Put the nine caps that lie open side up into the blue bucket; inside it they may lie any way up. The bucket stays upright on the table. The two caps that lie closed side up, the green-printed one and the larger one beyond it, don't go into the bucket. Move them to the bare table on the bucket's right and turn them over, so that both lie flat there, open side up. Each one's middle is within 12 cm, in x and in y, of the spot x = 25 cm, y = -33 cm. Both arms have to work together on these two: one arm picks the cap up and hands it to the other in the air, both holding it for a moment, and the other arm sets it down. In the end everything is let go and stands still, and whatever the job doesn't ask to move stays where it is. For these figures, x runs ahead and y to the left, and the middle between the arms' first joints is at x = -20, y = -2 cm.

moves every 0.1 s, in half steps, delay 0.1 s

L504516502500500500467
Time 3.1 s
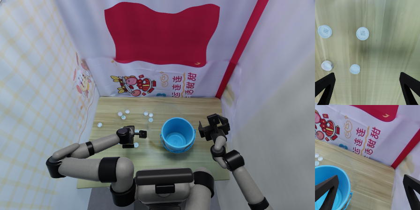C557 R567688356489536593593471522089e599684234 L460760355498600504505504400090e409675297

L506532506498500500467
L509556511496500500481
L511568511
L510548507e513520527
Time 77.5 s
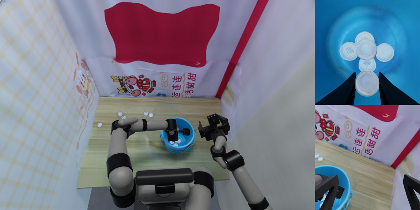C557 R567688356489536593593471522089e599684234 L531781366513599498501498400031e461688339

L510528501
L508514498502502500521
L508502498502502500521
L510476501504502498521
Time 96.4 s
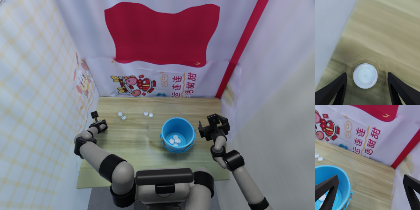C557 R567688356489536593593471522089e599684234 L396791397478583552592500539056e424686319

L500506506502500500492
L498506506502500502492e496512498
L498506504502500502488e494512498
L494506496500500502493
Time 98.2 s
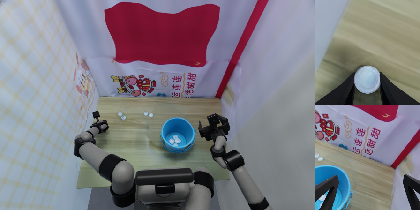C557 R567688356489536593593471522089e599684234 L401787397481582553594500535033e423683317

L577426488498532508490
L583422491497536510490
L585426487497536510490
L587428487497536510490
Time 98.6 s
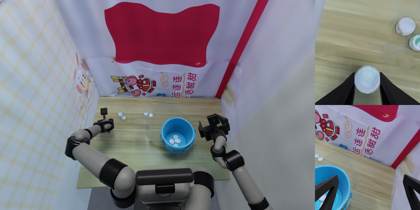C557 R567688356489536593593471522089e599684234 L421772394491583555600506507033e423668312

L589430485497538510490e525428487
L589430487497538510490e531430490
L597426493498538508490
L612424496498542508490
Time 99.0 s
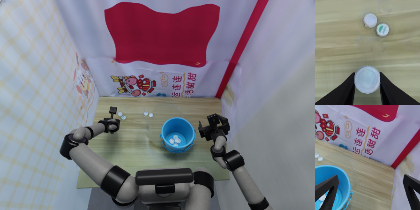C557 R567688356489536593593471522089e599684234 L435761390497584554598513485033e426657309

L605430490498542508490
L595438481496540508490
L597438481495538510490
L601436484495540510490
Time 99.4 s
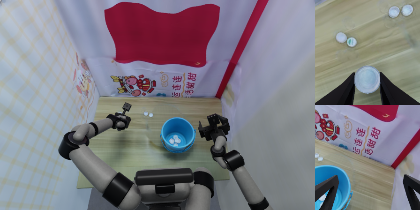C557 R567688356489536593593471522089e599684234 L455747387507586551589518458033e431647306

L603434484496540508490
L603432486498540508490
L605432486497540510490
L603436482495540510490
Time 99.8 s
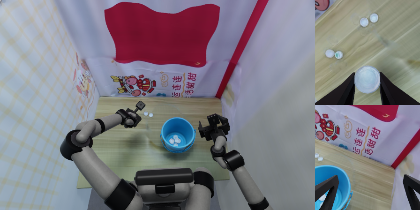C557 R567688356489536593593471522089e599684234 L474735383514588545573521436033e438639304

L603436482497542510490
L603436482497542510490
L601436478495540510490
L601436478495540510490
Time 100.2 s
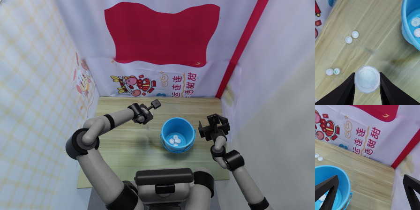C557 R567688356489536593593471522089e599684234 L494722380521590537551523417033e446633302

L599438480495540510490
L599440480495538510490
L597438481497538510490
L599440480497540510490
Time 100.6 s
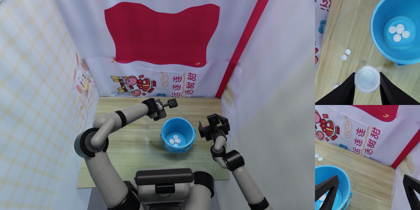C557 R567688356489536593593471522089e599684234 L514709377525593528525522406033e455628301

L585448481498532508490
L573458482496526508490
L539478490498514506490
L516494495
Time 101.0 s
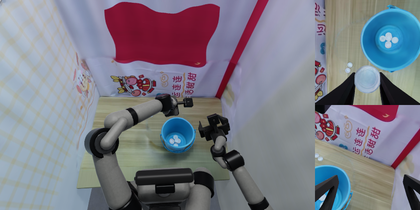C557 R567688356489536593593471522089e599684234 L528700374526594522506522403033e462626301

L502502496
L502502496
L502504496
L500504496
L502502496
hold
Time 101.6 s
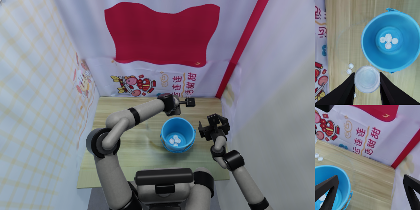C557 R567688356489536593593471522089e599684234 L528700374525594522506522403033e463625301

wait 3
L498508504e500504506
L495528510498498502490e495512524
L493556518e491526548
L489586523496498504490e486542567
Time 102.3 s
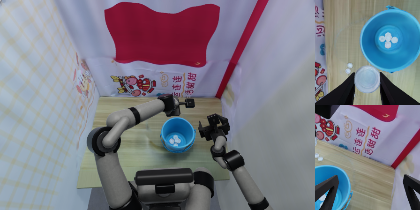C557 R567688356489536593593471522089e599684234 L526708376523595522507521402033e462630307

L493606522496498504490e483558581
L501622516496500504490e483574589
L506630506e483590589
L516634495e483602585
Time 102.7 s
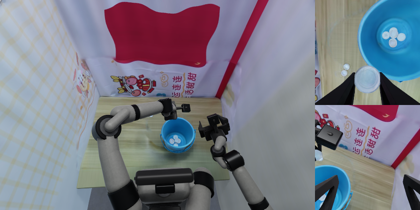C557 R567688356489536593593471522089e599684234 L525729380520596521507520402033e459642321

L523630485e486612575
L531620478498504496490e490616564
L538606472500504494490e493612550
L538588470500502494490e496604538
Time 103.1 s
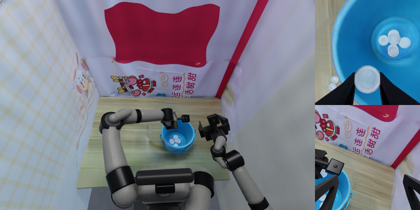C557 R567688356489536593593471522089e599684234 L529753377521596521506520402033e457662333

L536568472500502492490e499590526
L531548478502500492490e499568514
L519528487e502542508
L512508497e502518504
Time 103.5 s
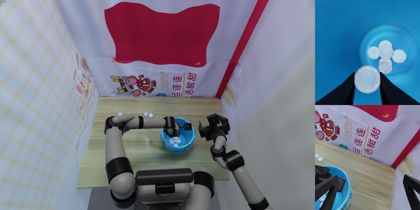C557 R567688356489536593593471522089e599684234 L534765371524595520506519402033e456676338

L506496504
L502496506
L502496504
L502496504
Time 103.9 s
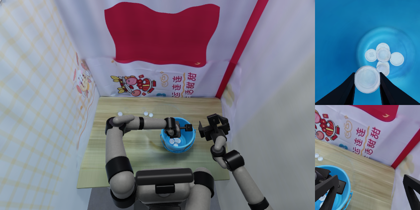C557 R567688356489536593593471522089e599684234 L535764371524595521506520402032e456678338

L502496504
L502496504
hold
hold
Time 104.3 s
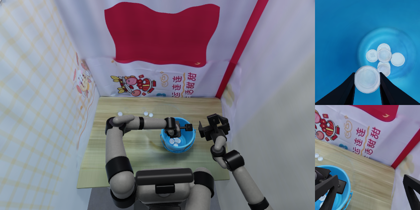C557 R567688356489536593593471522089e599684234 L535764372525595521506521402033e457679338

hold
L500524502
L500550502
L500570498
L499580490
L502568492
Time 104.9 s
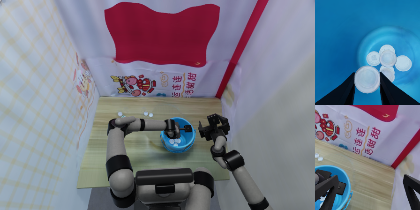C557 R567688356489536593593471522089e599684234 L535775373524594523507522403033e458684339

L504556492
L504542492
L502536494
L502520496498502500519
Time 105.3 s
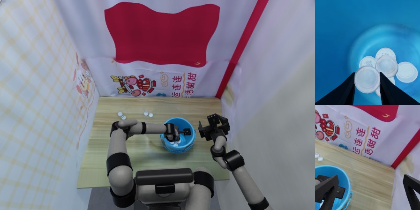C557 R567688356489536593593471522089e599684234 L535783373525594522507521403035e460690339

L502508494498502500519
L502480494498502500520
L500458494500502500508
L498432494e480464499
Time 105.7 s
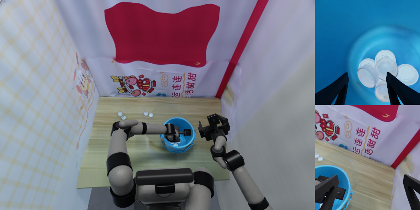C557 R567688356489536593593471522089e599684234 L537780371526594522504522403056e459688339

L492416502e476454497
L492402504
L492394498
L496388500491494485500
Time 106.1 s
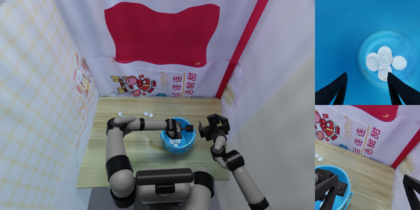C557 R567688356489536593593471522089e599684234 L537757372527594522505522403056e453677337

L496388498484488471500
L488404501482486467500
L490414499482486467500
L494454498487492479500
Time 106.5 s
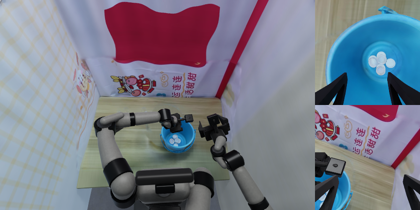C557 R567688356489536593593471522089e599684234 L537739372543589517516510402056e446671334

L496488498494498494500
L498506492
L500506492
L500506494
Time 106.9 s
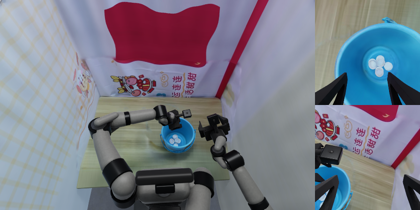C557 R567688356489536593593471522089e599684234 L536736373546587517518510402056e442669332

L498506494
L498506494
L500504496
L502502496
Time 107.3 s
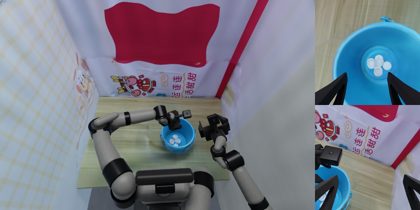C557 R567688356489536593593471522089e599684234 L536736373546587516518509402056e442669332

hold
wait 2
L502500508500500498500e500502500
L504496532502498492500e500510504
L506494570505494486500e500520506
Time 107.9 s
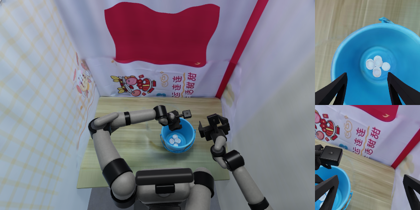C557 R567688356489536593593471522089e599684234 L536737374548587515518507402056e442671333

L502490606509490480500e501530510
L497486630513490479500e501538512
L482496637513492479500e503546512
L462510642511492481500e503552512
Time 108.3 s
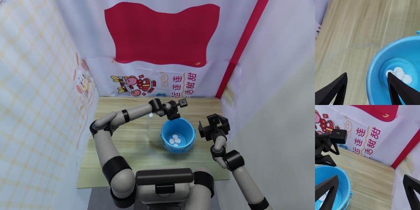C557 R567688356489536593593471522089e599684234 L535735398559577524525511404056e442677334

L438528641511494485500e503556510
L417548628509496490500e504558508
L400574605e504560506
L387596578498498502500e506562504
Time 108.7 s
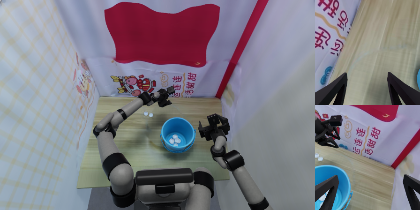C557 R567688356489536593593471522089e599684234 L518744425563571530529515405056e443688336

L383616548494500508500e506560500
L385628516487504509500e506556498
L394630490483506511500e506552496
L407622473481506511500e506546496
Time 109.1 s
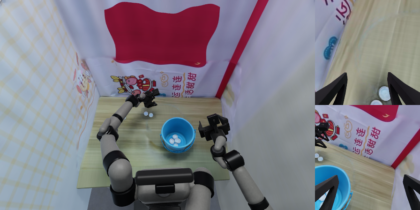C557 R567688356489536593593471522089e599684234 L494768430559577523526509404056e444698336

L426602464481506509500e506536496
L448576465486504507500e504526496
L473544478492502504500e504516498
L492514496e504508500
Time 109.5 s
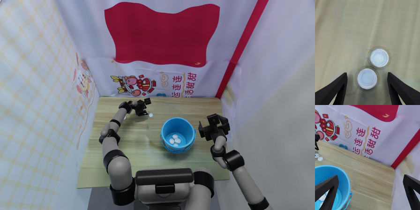C557 R567688356489536593593471522089e599684234 L482786422555582512523499403056e444704335

L500496506
L504494506
L502496504
L502496504
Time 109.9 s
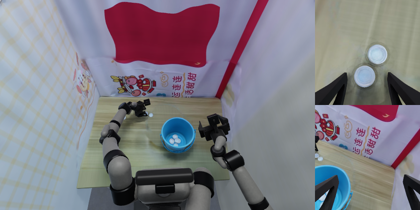C557 R567688356489536593593471522089e599684234 L481786423556582512522499403056e444705335

L502496504
L500498504
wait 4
L500514502
L500530504
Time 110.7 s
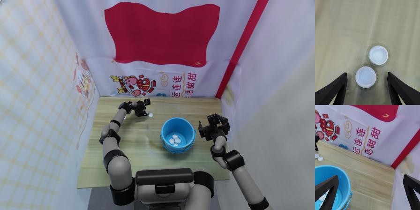C557 R567688356489536593593471522089e599684234 L481785424555582513523501403056e445706335

L504534498
L511534491
L510520497498502498493
L508512498498502498493
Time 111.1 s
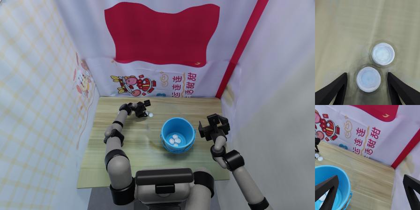C557 R567688356489536593593471522089e599684234 L482791424555582513523500403053e449707337

L504508498500500500488
L504506496500500500492
L500506496498500500476
L502504498500500500480
